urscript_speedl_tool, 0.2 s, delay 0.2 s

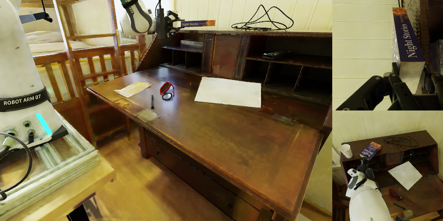R 92 21 1055, 94 -1 35, 0 100 0, 33. Camera 299, -1 49 87, 100 3 0

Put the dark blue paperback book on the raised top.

speedl(in_tool([0.001, 0.012, 0.007, 0.02, 0.00, 0.01]), a=5)
rq_move(254)
